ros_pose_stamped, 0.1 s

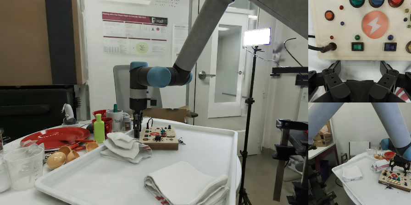R 639 -177 32, 3 1 -100, -38 93 0, 76. Camera 270 493 296, 39 -90 -17, -92 -40 0
pose: {position: {x: 0.6387, y: -0.1773, z: 0.0316}, orientation: {x: -0.194, y: 0.981, z: 0.002, w: 0.015}}
gripper: {position: 0.0757}

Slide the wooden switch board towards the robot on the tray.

pose: {position: {x: 0.6336, y: -0.1814, z: 0.0287}, orientation: {x: -0.189, y: 0.982, z: 0.002, w: 0.015}}
gripper: {position: 0.0759}
